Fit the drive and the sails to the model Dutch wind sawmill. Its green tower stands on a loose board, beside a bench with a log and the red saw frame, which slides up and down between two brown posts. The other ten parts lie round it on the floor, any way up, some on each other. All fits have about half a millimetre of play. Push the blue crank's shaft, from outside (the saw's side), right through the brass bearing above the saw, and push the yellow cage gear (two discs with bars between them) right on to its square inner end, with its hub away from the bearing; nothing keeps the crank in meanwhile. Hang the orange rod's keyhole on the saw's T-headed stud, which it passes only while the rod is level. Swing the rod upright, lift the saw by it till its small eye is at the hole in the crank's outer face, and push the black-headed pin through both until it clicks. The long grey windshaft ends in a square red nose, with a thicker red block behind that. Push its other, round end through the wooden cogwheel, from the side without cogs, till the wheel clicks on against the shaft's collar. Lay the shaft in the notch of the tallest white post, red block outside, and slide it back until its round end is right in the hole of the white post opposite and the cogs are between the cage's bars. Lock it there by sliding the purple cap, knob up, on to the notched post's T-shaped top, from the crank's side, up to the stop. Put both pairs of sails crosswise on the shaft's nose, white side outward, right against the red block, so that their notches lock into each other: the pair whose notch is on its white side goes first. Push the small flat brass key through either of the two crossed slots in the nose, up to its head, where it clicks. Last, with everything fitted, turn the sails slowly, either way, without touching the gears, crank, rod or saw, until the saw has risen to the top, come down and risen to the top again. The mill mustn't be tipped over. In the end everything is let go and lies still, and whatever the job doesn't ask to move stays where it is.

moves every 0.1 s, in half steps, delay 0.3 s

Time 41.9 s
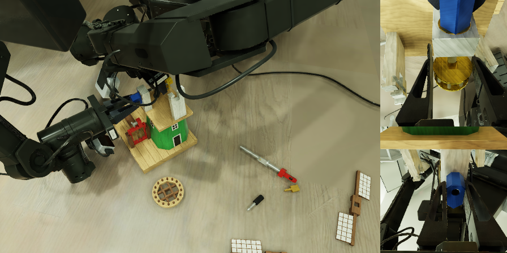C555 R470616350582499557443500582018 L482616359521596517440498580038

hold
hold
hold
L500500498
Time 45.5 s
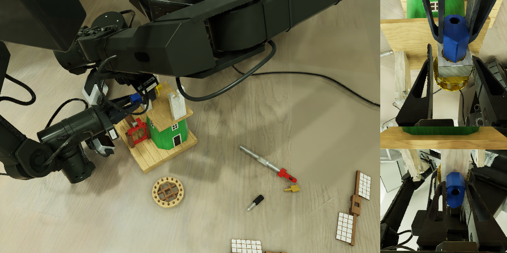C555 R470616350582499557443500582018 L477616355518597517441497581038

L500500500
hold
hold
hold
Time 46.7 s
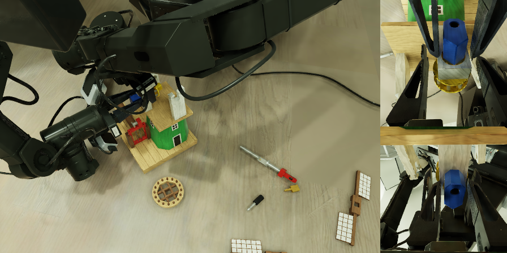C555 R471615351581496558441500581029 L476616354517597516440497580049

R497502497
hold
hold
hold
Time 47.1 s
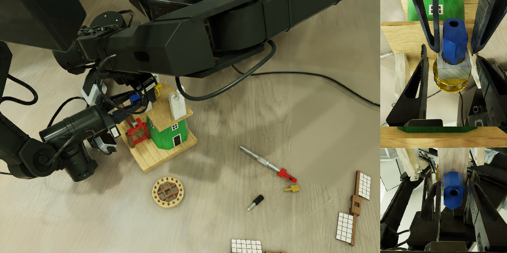C555 R471615351581497558442500581029 L476616354518597516440497580049

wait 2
R497498497 L498496499
R495498495 L498492499
R485492491 L495482497
R480488486 L493472496
R484490487 L489476499
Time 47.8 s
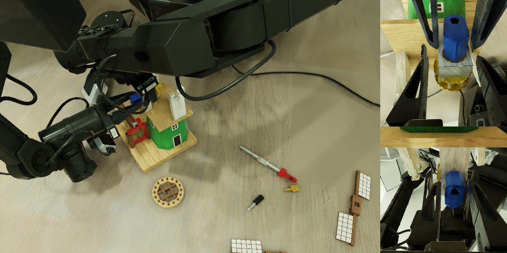C555 R470616350582498558442500582029 L477616354519597517441497581049

R483492488499500502500 L491476498500498502500
R478492487499500504500 L497474495500494500500
R476492485497500505500 L495472495500494502500
R476500487494502510488 L500476494498488500500
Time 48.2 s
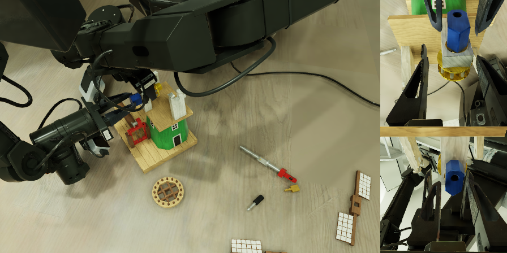C555 R467614347582499558442500582029 L477612353519597517440498580049

R475506490492502517488 L508478490498480500500
R475506492492500518494 L510480489498482500500
R475506492490502519500 L514482490498480499487
R475510492491502521500 L516484492498478499487
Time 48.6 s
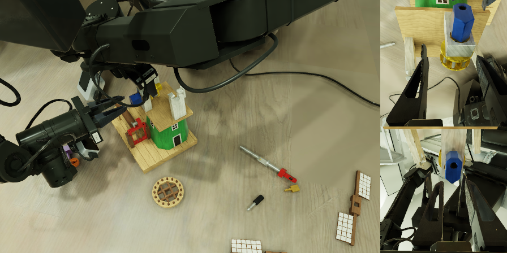C555 R462614344582509557443499582018 L478608351518597517432500573049

R474512494489502521500 L518486491500476498492
R476514494489502521500 L518486489500474500500
R474512494489502523500 L520486489498474500500
R474512494489502523500 L522486488498474499500
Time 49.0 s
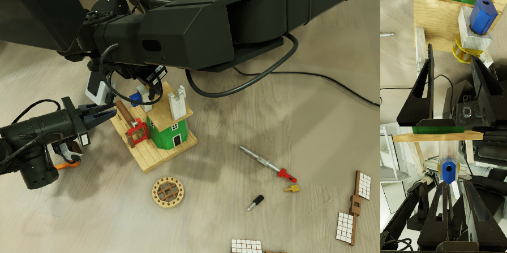C555 R457617342581523554445497583018 L482606349518597518422502563036

R474510494489502523500 L522486488500476498500
R476512494489502521500 L520488489500476498500
R476512494489502521500 L520488489498474499500
R476514494489502523500 L520488491498474499500
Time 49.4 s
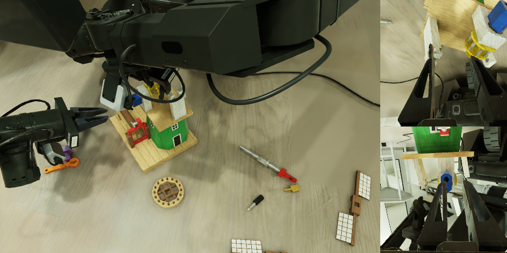C555 R452620340575543550447495585018 L486603346515597520411504546036

R474512494489502523500 L522488490500474498500
R476512494489502521500 L520490489500474498500
R476512494489502521500 L519496487497474497500
R476512494489502523500 L521502486497474497500
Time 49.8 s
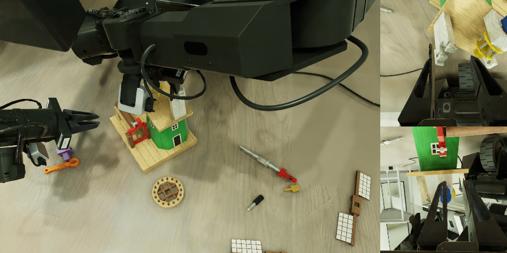C555 R446623338567559544449493586018 L491601344513597521404506529036

R476512494489502523500 L522504488498476499500
R478510493489502521500 L520508489498474499500
R478510495491502521500 L520512489498474499500
R478510495491502521500 L520516489497474497500
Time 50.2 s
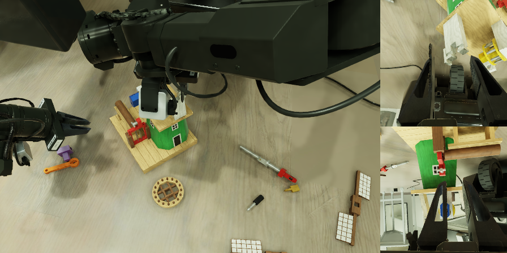C555 R441626337558572539451492587018 L494601341511597521401508514036

R480512495488500519500 L519518487499472496500
R480512495488500519500 L518520489500474498500
R482510494489502521500 L519520487498474499500
R482510494489502521500 L519518487497472497500
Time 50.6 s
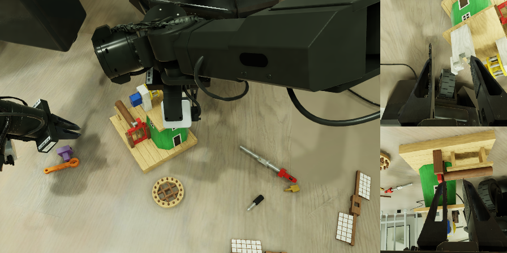C555 R435630334544584531454491588018 L498604339508597522401510493036

R482510494488502519500 L519518487497472497500
R480510495489502521500 L518520489498474499500
R480510495489502521500 L520520489497474497500
R482510494488502519500 L520520489497474497500
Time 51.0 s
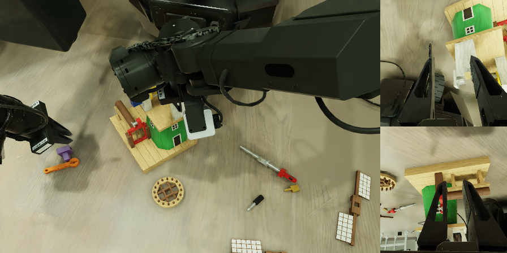C555 R430632333531592524457492590018 L501608336506597521403511477036

R482512494490502519500 L517518487498474499500
R481512497491502521500 L519518487498472499500
R482512494489502521500 L519520487497472497500
R483514498490502519500 L519520487497474497500
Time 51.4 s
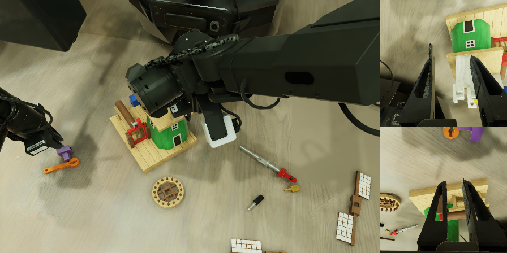C555 R424635331516598515459492591018 L505612334504598521409512460036

R485514498490502519500 L517520487497474497500
R485518500489500521500 L519520487495474497500
R490520502491500521500 L517518487496474499500
R496520507493498520500 L520518489498474499500
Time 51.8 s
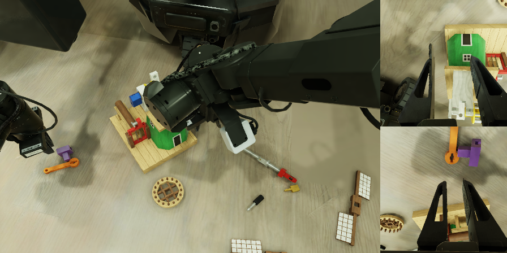C555 R419636328500600506463494593018 L509615332502598519419513443036

R498520507491498521500 L519520487497474497500
R502520508490498519500 L519520487497474497500
R505522511490498519500 L517520487498474499500
R507524513491498521500 L519520485498474499500
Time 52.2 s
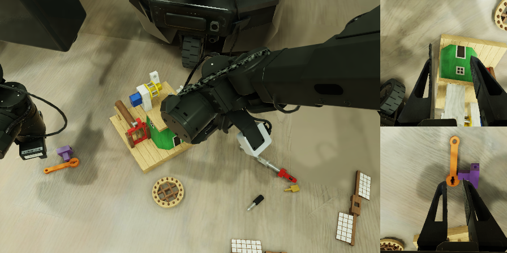C555 R415639326482598497465496593018 L513619329500599517430512429036

R510524514493498520500 L519518485497474497500
R512524514492496518500 L519518487497474497500
R511522510492496517500 L517520487498474499500
R511522512492498517500 L519520487497474497500
